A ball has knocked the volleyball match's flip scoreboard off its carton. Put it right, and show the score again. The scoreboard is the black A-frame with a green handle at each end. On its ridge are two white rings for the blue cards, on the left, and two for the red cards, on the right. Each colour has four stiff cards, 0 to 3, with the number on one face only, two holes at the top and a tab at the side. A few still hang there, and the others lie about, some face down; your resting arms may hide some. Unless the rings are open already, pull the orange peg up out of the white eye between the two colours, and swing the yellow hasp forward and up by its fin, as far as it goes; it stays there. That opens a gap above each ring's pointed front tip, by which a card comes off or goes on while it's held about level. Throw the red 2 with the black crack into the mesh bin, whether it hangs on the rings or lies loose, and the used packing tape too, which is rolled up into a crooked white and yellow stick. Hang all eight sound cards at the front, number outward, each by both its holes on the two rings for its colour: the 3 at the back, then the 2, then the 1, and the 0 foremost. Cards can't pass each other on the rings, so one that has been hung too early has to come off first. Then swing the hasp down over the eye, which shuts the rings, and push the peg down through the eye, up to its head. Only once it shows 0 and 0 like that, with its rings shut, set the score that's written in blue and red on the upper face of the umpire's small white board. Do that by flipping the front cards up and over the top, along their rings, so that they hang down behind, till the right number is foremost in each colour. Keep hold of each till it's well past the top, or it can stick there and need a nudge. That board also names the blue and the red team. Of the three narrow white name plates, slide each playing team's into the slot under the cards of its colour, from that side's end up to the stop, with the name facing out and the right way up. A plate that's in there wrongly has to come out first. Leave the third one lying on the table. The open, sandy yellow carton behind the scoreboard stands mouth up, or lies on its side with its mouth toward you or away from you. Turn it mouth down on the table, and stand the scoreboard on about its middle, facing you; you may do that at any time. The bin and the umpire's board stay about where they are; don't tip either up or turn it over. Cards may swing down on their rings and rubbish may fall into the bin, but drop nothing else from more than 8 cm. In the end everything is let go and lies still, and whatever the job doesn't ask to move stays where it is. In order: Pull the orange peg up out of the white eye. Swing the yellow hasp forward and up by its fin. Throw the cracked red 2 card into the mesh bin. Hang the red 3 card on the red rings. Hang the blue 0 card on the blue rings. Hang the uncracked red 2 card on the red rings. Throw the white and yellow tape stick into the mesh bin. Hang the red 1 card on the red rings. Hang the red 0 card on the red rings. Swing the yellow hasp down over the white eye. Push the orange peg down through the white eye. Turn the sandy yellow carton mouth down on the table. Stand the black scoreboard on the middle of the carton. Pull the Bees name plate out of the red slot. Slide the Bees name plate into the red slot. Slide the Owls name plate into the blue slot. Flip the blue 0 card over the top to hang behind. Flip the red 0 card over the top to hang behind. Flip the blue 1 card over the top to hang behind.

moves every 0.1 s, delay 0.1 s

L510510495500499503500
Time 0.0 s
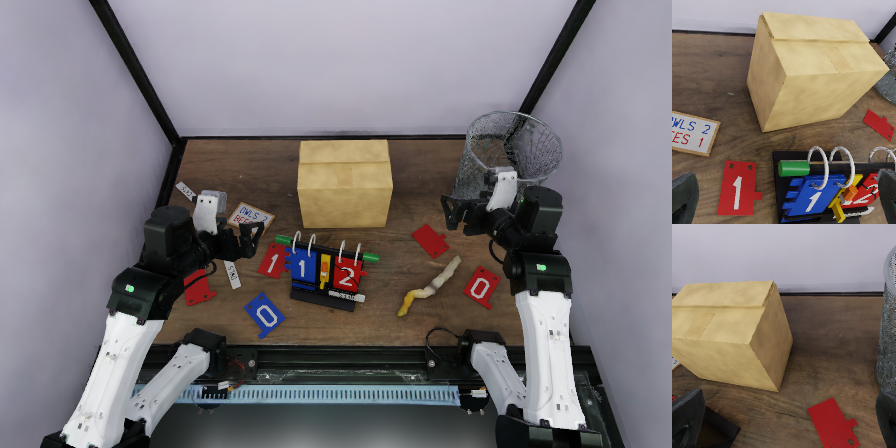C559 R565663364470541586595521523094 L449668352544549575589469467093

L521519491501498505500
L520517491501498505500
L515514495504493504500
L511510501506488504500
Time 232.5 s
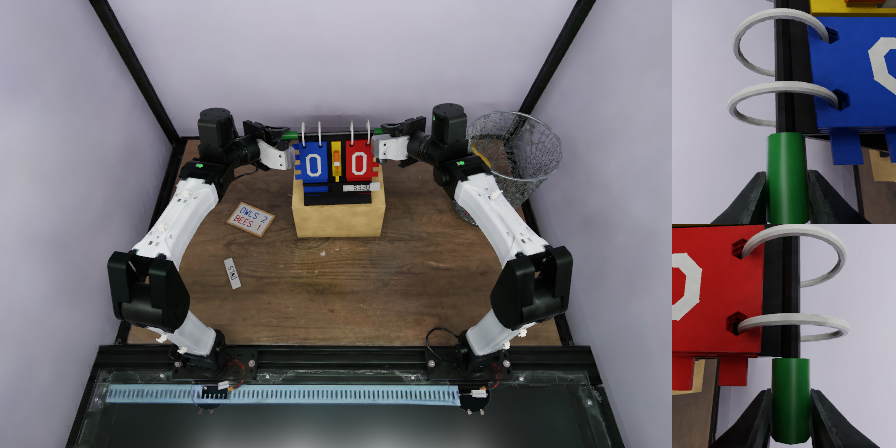C559 R526661410440531574499408538020 L471661408570529566499592460020

R503509497 L503510498
R502509496 L503510498
R503509497 L503510498
R503509498498502499490 L502510499
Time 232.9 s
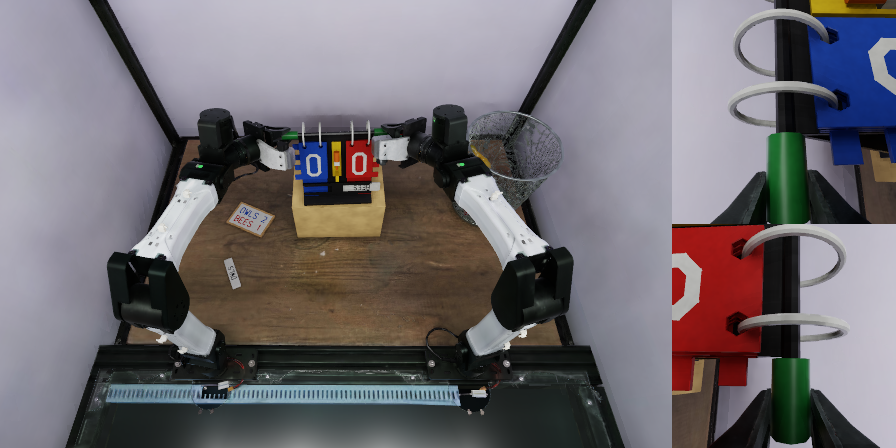C559 R526661409440530574500407537020 L472661408570529566499592461020

R503509499497502499490 L502511500
R502510500497502499490 L502511501497499500490
R502510501496502498490 L501511502497499500490
R502510501496502499490 L501511502496499500490
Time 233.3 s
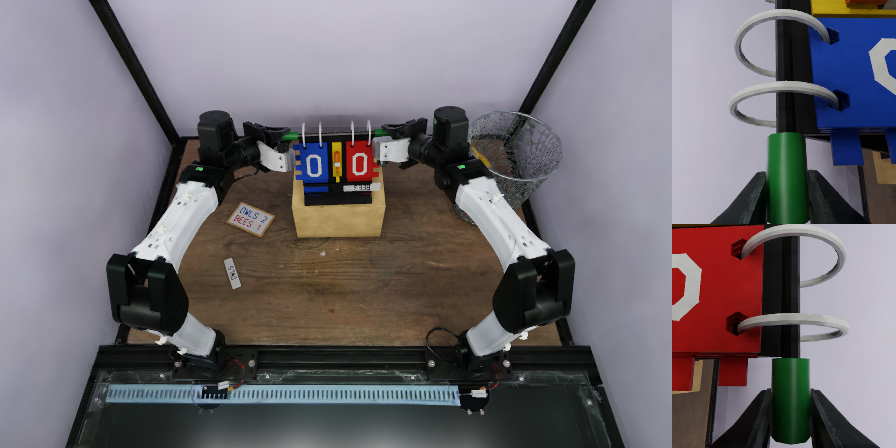C559 R526661409440529574500407536020 L472661408570527566499593463020

R501509500497501499490 L501511502496499500490
R501509500497501499490 L501511501496499500490
R501509500497501499490 L501511501496499500490
R501509500497501499490 L501511501496499501490
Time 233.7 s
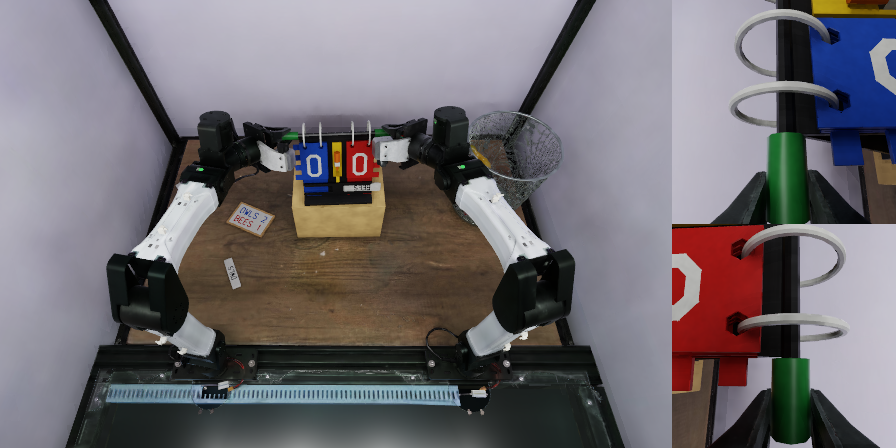C559 R526661409440529574500407536020 L472661408570526566500593463020

R501509500497501499490 L501511501496499501490
R501509500497501499490 L501511501496499501490
R501508500497501499490 L501511501496499501490
R501508500497501499490 L501511501496499501490
R501508500497501499490 L501510501496499501490
R500508500497501499490 L500510501496499501490
R500508500497501499490 L500510501496499501490
R500508500497500499490 L500510501496499501490
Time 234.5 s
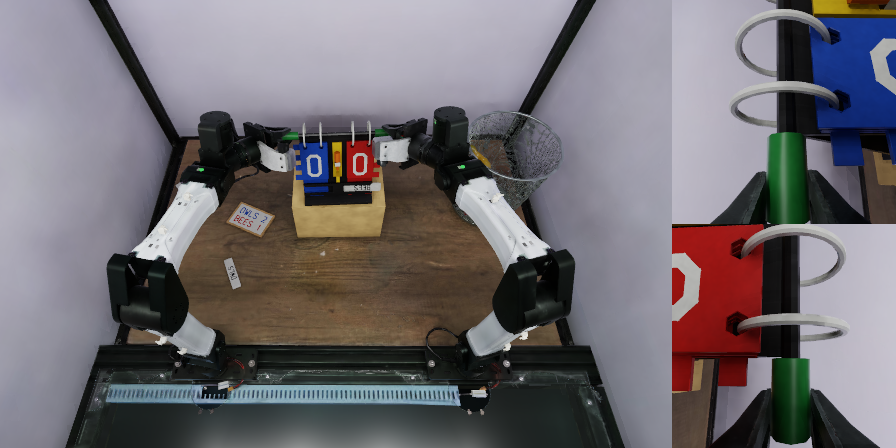C559 R526661409441529575500407536020 L472661408570526566500593463020

R500508500 L500510501496499501490
R500507500 L500510501496499501490
R500506500 L501508501497499501490
R500504500498500499490 L501506501
R499502500499500500490 L501505501498500500490
R499501500 L501503502499500500490
R499501500500500500518 L501503502499500500517
R499501500500500500518 L501503502499500500517
R499501500500499500516 L501503502499500500516
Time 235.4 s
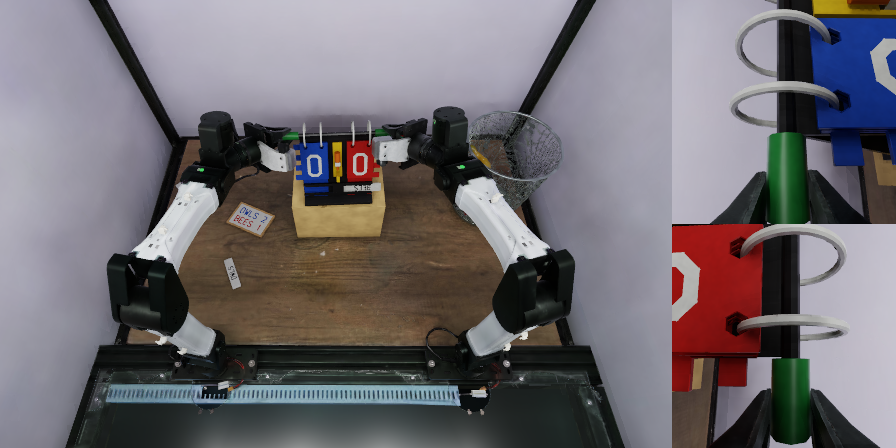C559 R527662409443531576500407537036 L475659407573524564500594465034

R499498499 L491509505497496502500
R498496500501497501500 L485512508495494503500
R498496500 L486512507495494503500
R498496500 L487512507495494503500
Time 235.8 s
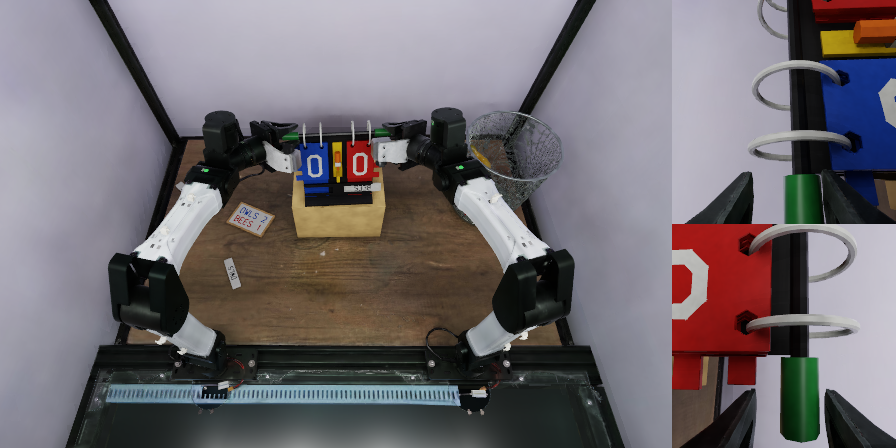C559 R526662409443532576500408538036 L476658406574523563500594466035

R497496500 L488511506496495502500
R497496500 L492508504497497502500
R498496500 L497505503
R499496501 L500504501
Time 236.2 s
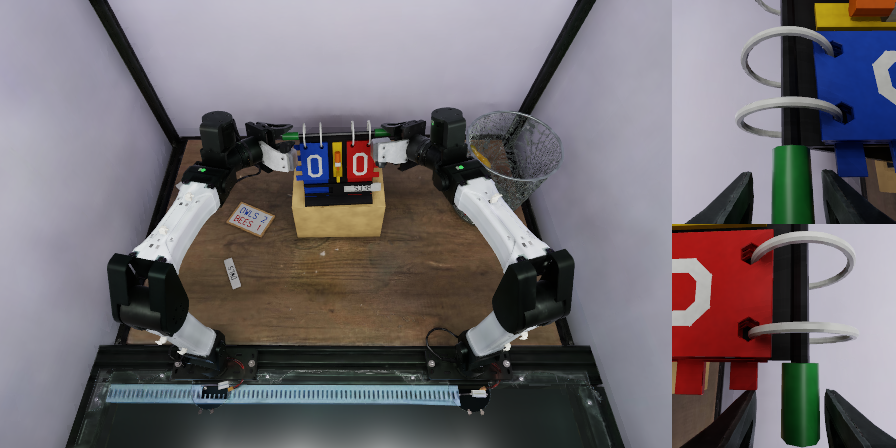C559 R526662408441531575499408538036 L473661407571526566500593462035

R499496501 L501501501
R500496501 L501501501
R500497501
R499497501 L502501501
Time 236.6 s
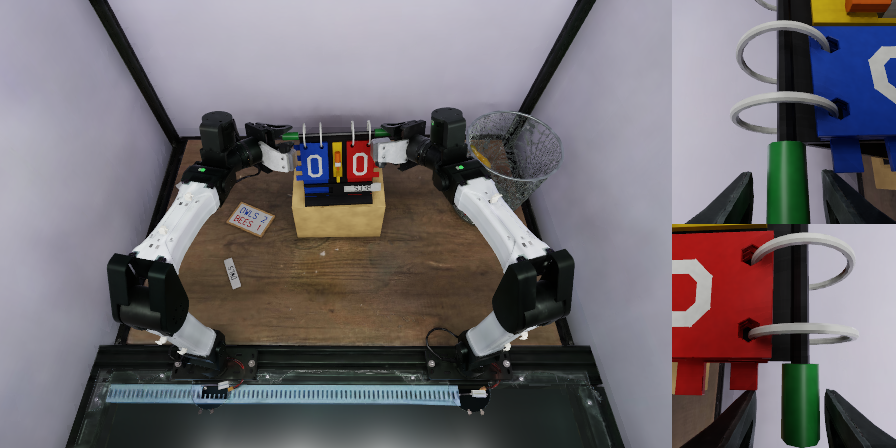C559 R526662408441531575499408538036 L473661407570527566500593462035

R499497501 L502501501
R500497501
R500497501
R499497501
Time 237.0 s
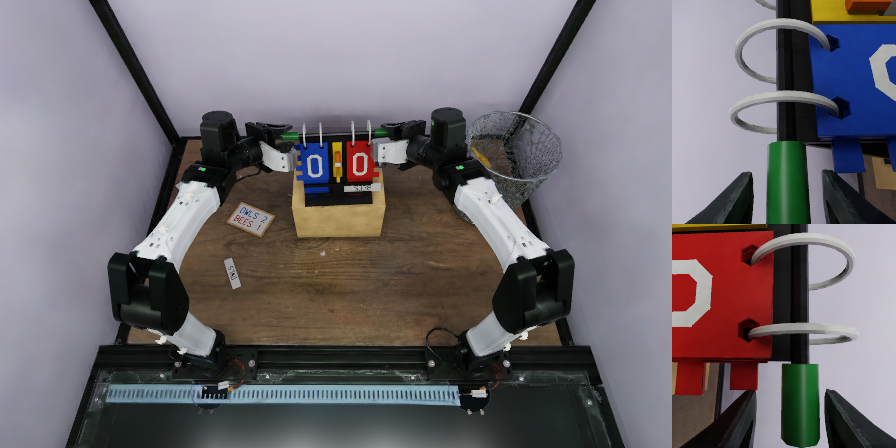C559 R526662408441531574499408538036 L473661408570527566500593462035

R500497501
R500497501
hold
hold
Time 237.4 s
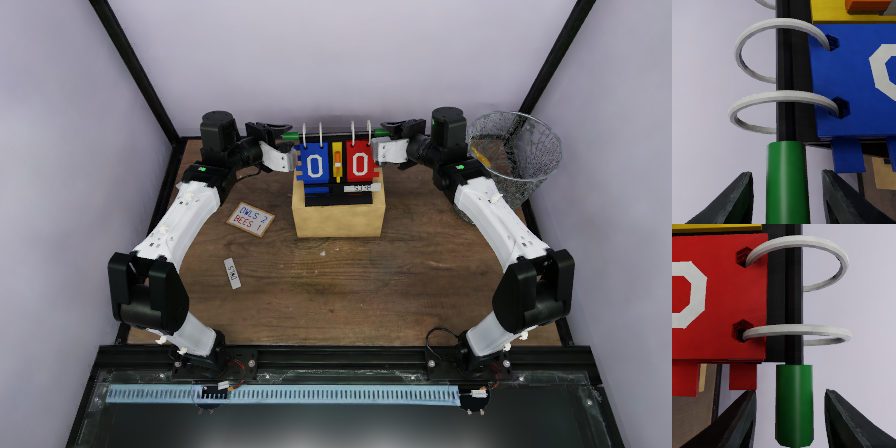C559 R526661408441530575500407537036 L473661408570527566500593462035

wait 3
R503499497 L497498497
R506497494 L494496494
R510494489 L490494489
R513492484 L486491484
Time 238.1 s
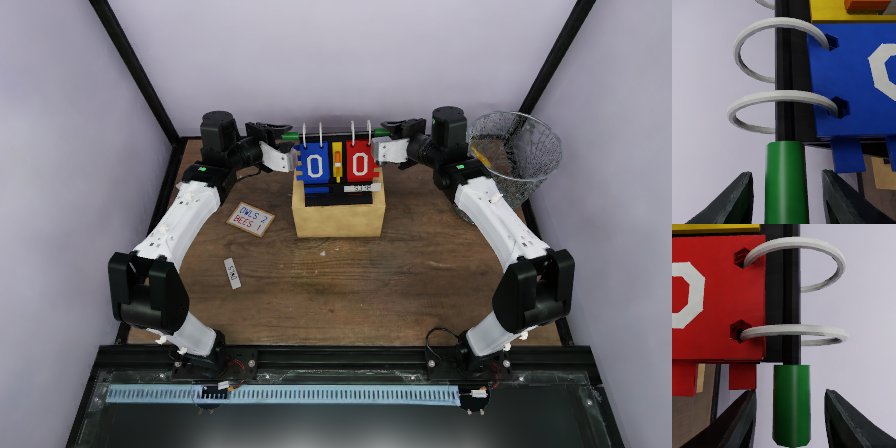C559 R526661408440530574500407537036 L473661408571527565500592462035

R518489478 L481488479
R521489472 L478486473
R521503467498502499500 L478491469499498498500
R520517465497503498500 L478498467497496497500
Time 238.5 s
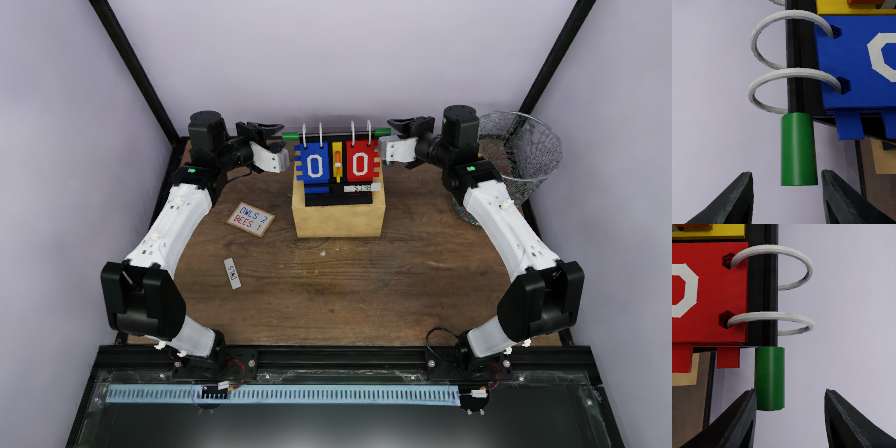C559 R530654403439526575501406533037 L467657404570526567501593463035

R514538467496503498500 L482509470495493494500
R509547472497503497500 L484515474493491492500
R506550477498504497500 L486517479493489491500
R504547479500505497500 L485514485494486490500
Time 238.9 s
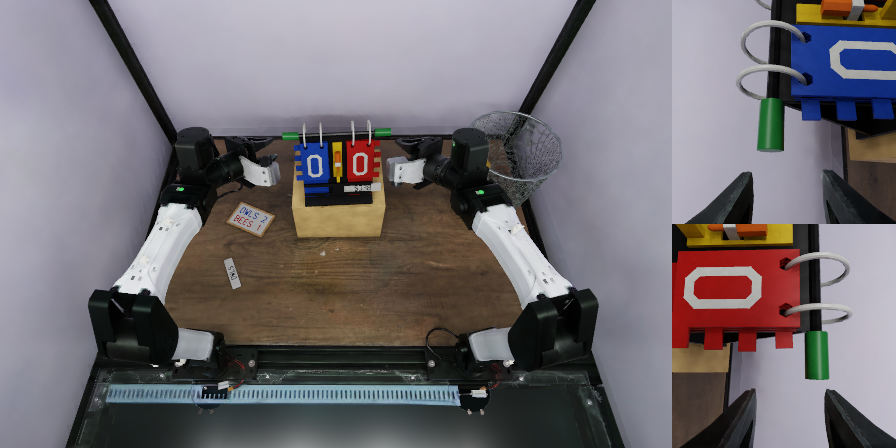C559 R533666394440530574500407537037 L463662395567528569506590458035

R504543480502506498500 L485511487496484489500
R502542480503506498500 L486510488497484489500
R503531485503505498500 L489505491498486491500
R501532490503506498500 L490507489498485490500
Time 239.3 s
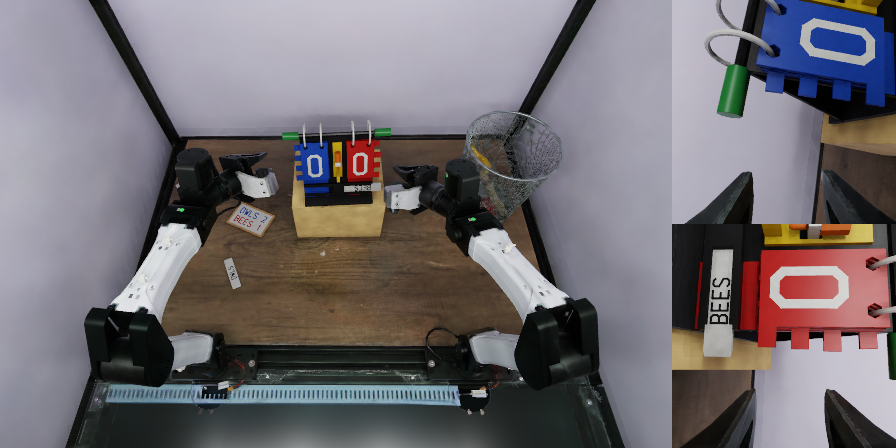C559 R532678388441531575498407538037 L459668392561528575517587454035

R499534494503506499500 L490511487497483488500
R498535494502506499500 L490513486497484489500
R496531502501505499500 L487513485496482487505
R494525512501506499500 L485514485496480485505
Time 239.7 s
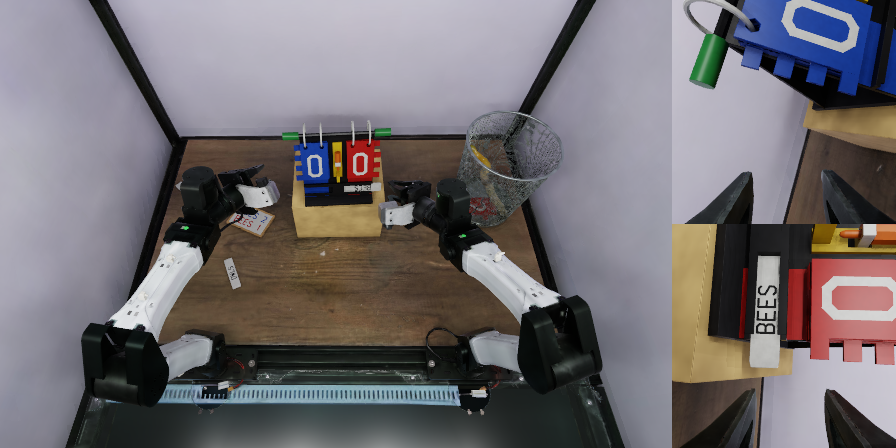C559 R530687385442530576497406535037 L457673388553528580529583452036

R496521512500506500500 L482521482494477484507
R500517506499505500500 L481524481494475483500
R504509500499505500500 L480522482494474483500
R505508498499505500500 L479523482494473482500
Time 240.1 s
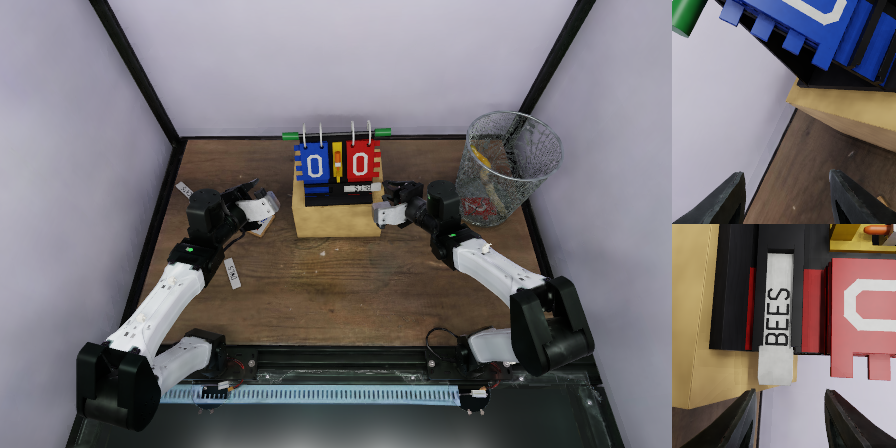C559 R528690389443528577497405532037 L453683382540530587549573452043

R506511497497505500500 L478524482494473482500
R505511497497504500500 L477525482494472482500
R505511496497504500500 L476527482493472482500
R503507497498502500500 L475528481493472482500
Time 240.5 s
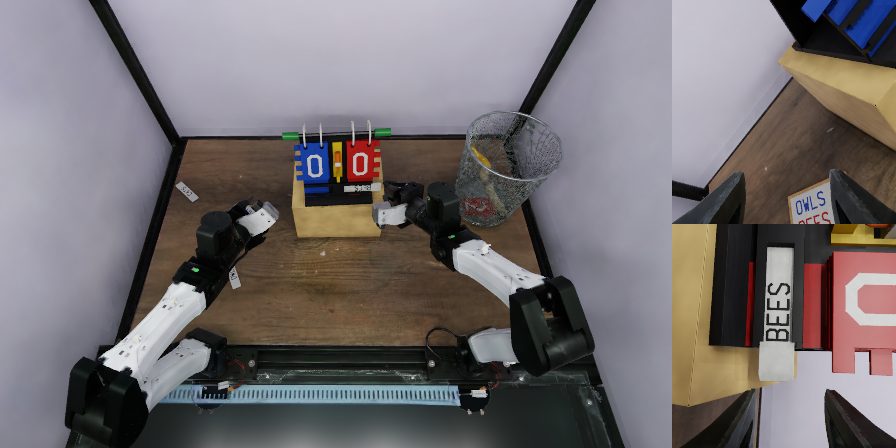C559 R529692389445530578498406534037 L450690376525532591567562459043

R502502498 L474531480492472482500
R501497499 L474535478491472483500
R500497499 L474537478490472483500
R500498499 L474538477490471484500
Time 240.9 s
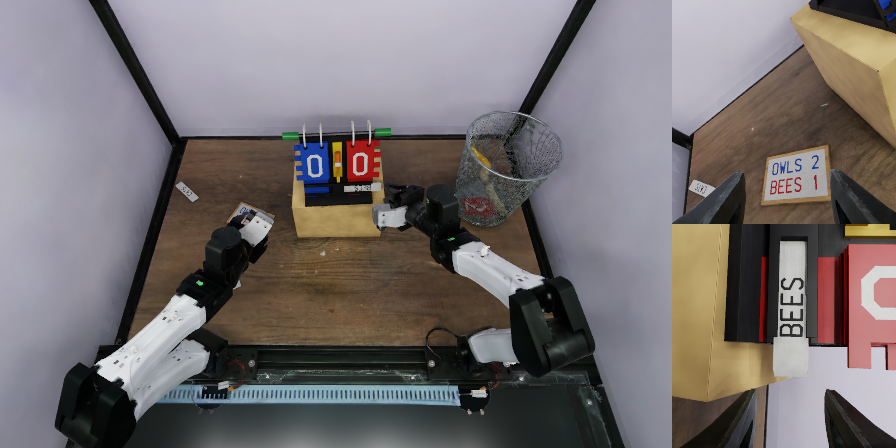C559 R529692388446530579498406534037 L446698370511537592583547471043

L473538476490471484500
L473539475490471484500
L472539474490471485500
L471539473491471485500
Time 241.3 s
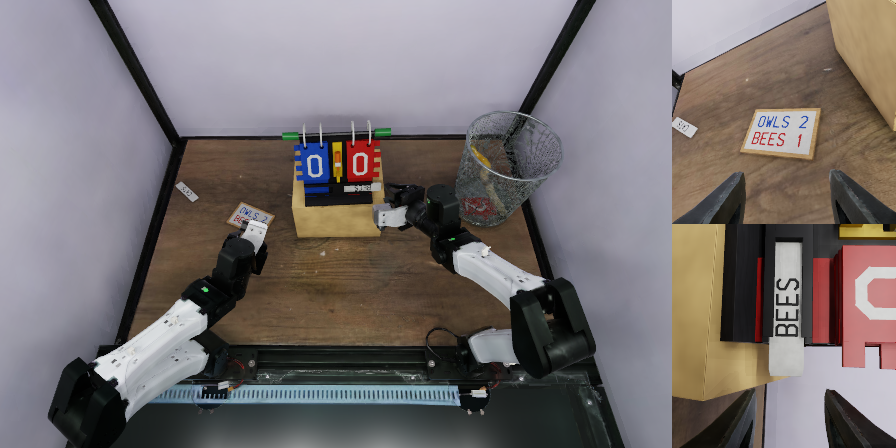C559 R529692388446530579498406534037 L441708364497547588594532486043

L472540472491471485500
L472541472490471486500
L473541472490472487500
L473539473490473488500
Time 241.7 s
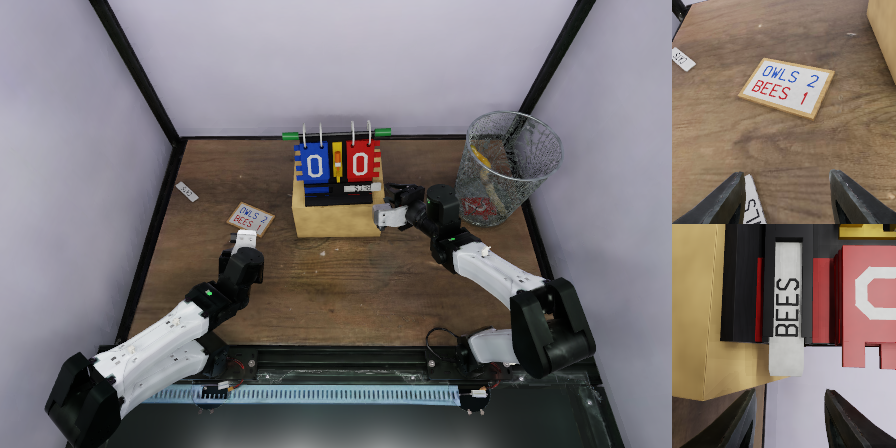C559 R529692388446530579498406534037 L437716359488555583598518503043

L477532477493478492500
L478527478494481493500
L480524480495483495500
L481522482496484495500
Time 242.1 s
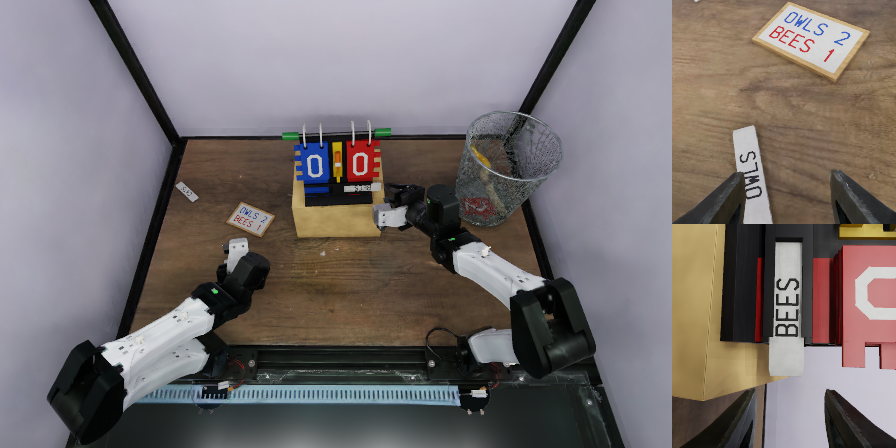C559 R529692388446530579498406534037 L433725353480564574598507521043

L483521483496486497500
L485516486497489499500
L486515487497491500500
L486514487497492500500
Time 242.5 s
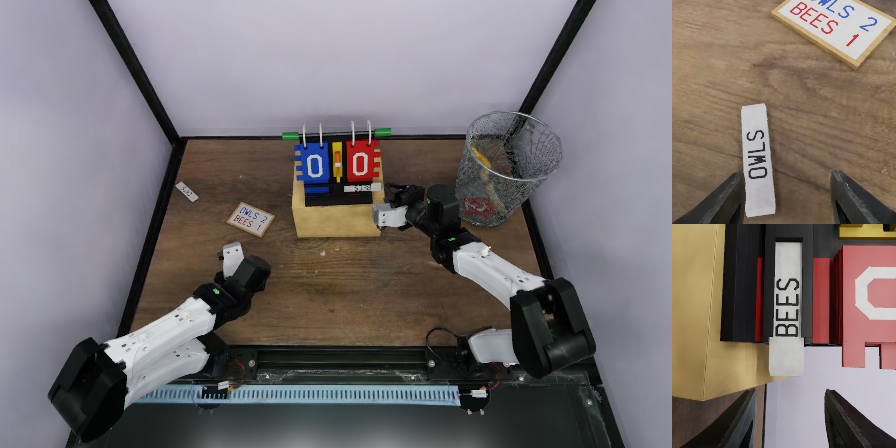C559 R529692388446530579498406534037 L432728351477567570596502529043

L486515486496492500500
L487515486496492500500
L487516486496492499500
L488515487496493500500
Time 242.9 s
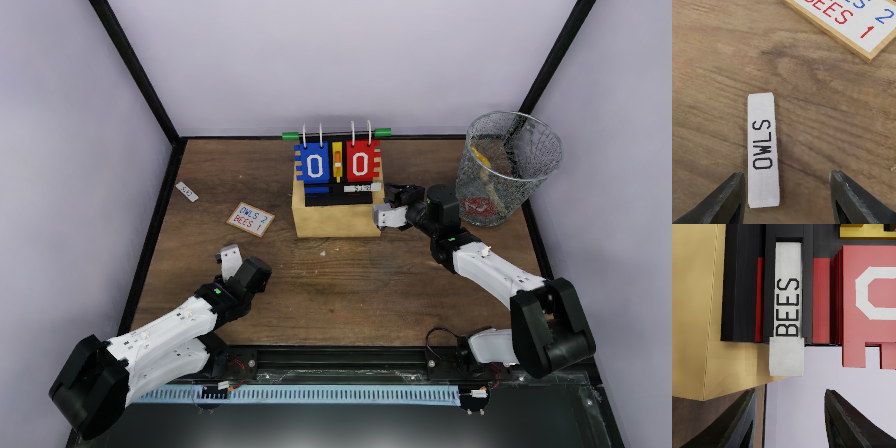C559 R529692388446530579498406534037 L431730350475569568594500534043

L488512488497495501500
L489510490497496502500
L489509491497497503500
L490508491498497503500
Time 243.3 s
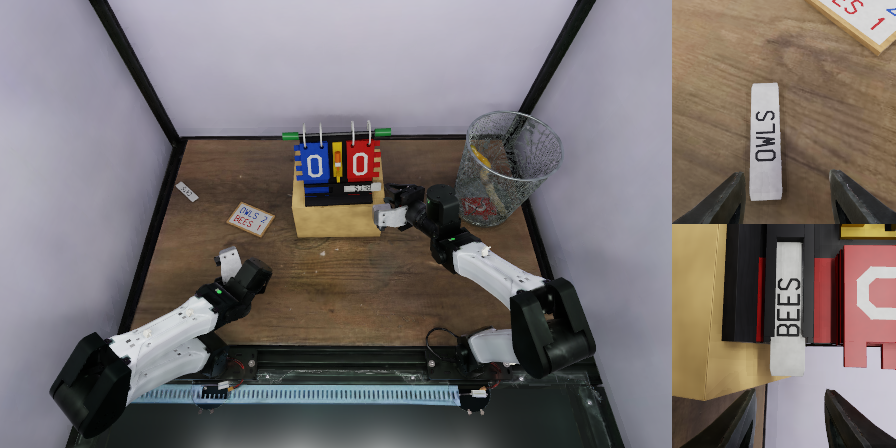C559 R529692388446530579498406534037 L430731349475570566593498537043

L490508491498498503500
L490507492498498503500
L492503496499498503500
L496499499
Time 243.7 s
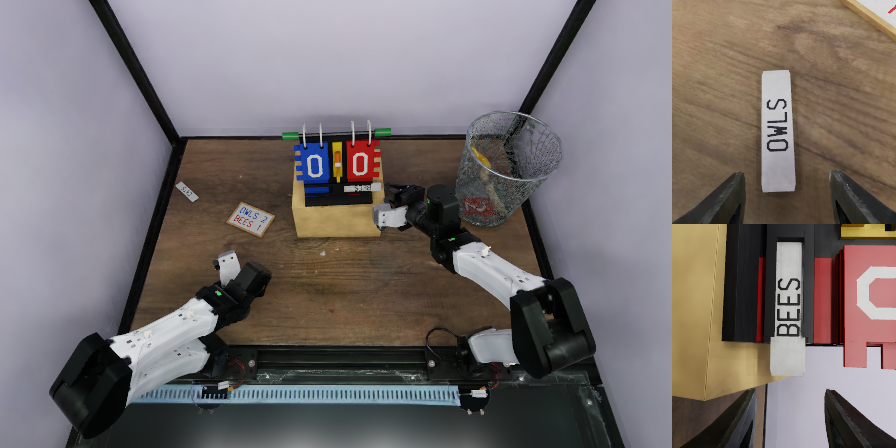C559 R529692388446530579498406534037 L429734347473572564593501538043

L497498501
L498497501
L499498502
L499498502
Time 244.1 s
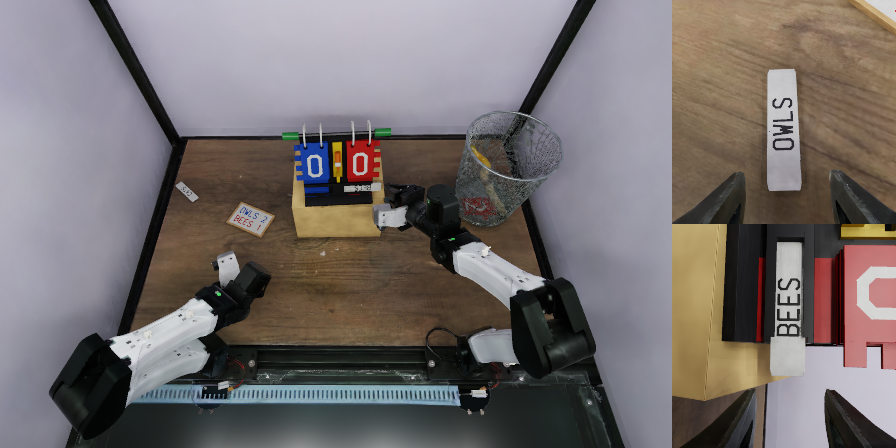C559 R529692388446530579498406534037 L428734346472572564592502539043

L500498502
L501498502
L501499501
L501499501
L501498502
L501498501
L501499501
L501499501
hold
L501499501
L501499501
L501499501
L501499501
R498501503 L501499501
R496502505 L501499501
R494503508 L501499501
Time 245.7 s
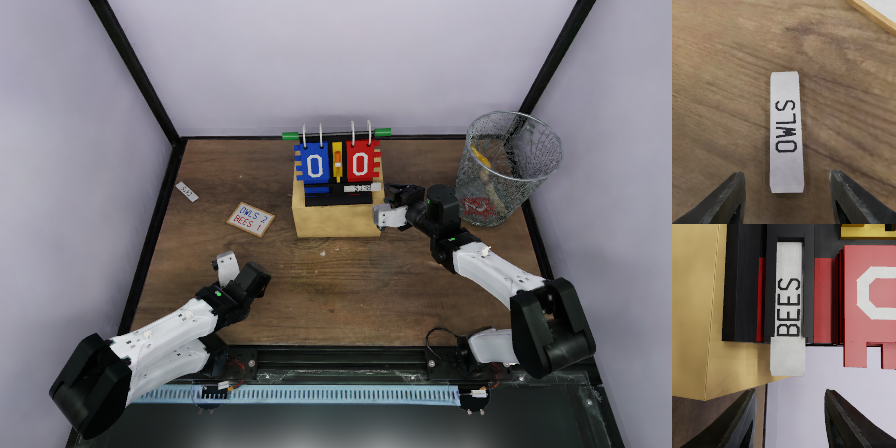C559 R529693388446530579498406535037 L427734346471571564592502539043

R492503510 L501499501
R492498510502500501500
R492492511504501502500
R493487512505501503500
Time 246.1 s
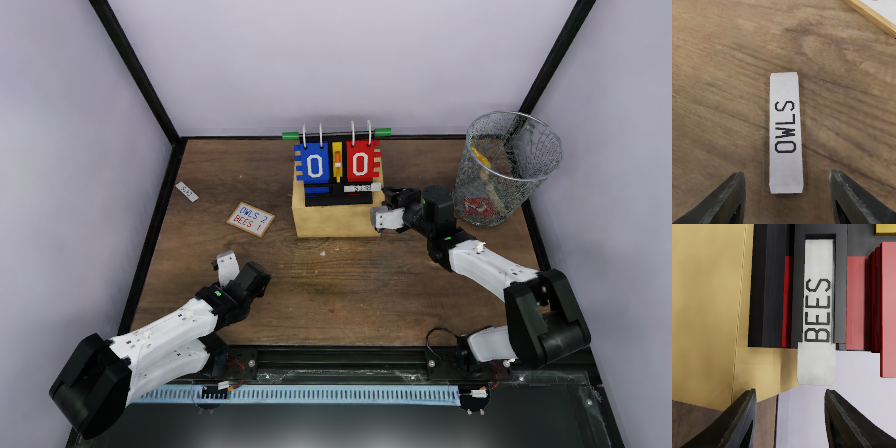C559 R528698389446534577496408538037 L428733346471571564592502539043

R492486512505501503500
R492487514504500503500
R491487514504500503500
R492488513503500503500
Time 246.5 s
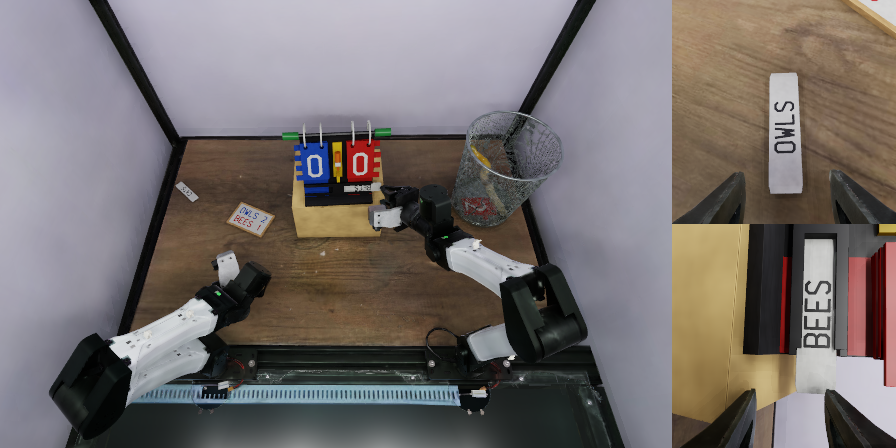C559 R527698391447533578497407537037 L428733346471571564592502539043

R492488511503500503500
R492489510503500503500
R493489509503500503500
R494489509503500503500
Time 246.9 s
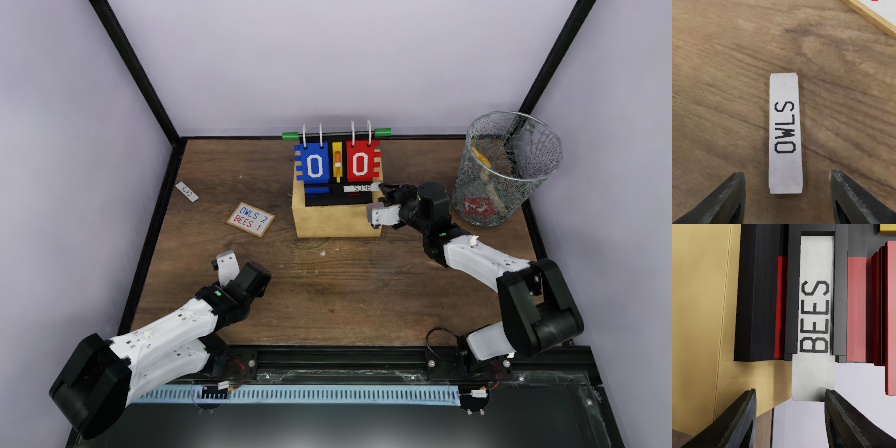C559 R526698392446533578497407537037 L428733347471571564592502539043

R494489508503500503500
R494489508503500503500
R494489508503500503500
R494489508503500502500
